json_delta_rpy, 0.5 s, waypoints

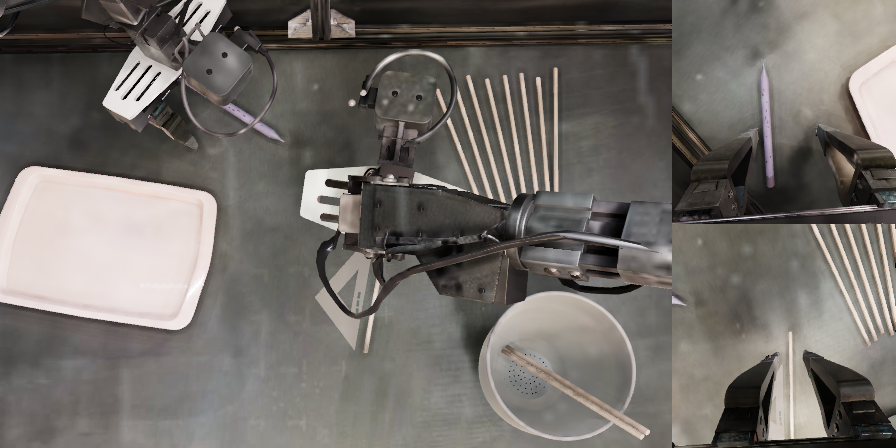R 211 -67 36, 34 -7 -94, -18 -98 1, 24. L 324 121 20, -21 -29 -93, -83 56 1, 65. Camera -7 -13 703, 29 0 -96, -1 -100 0

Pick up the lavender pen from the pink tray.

{"right": {"rotation": {"roll": 0.3, "pitch": 0.0, "yaw": 0.0}, "grip": 0.19}, "left": {"position": {"x": 0.0, "y": 0.0, "z": -2.0}, "rotation": {"roll": 0.0, "pitch": -0.3, "yaw": -0.3}, "grip": 0.39}}
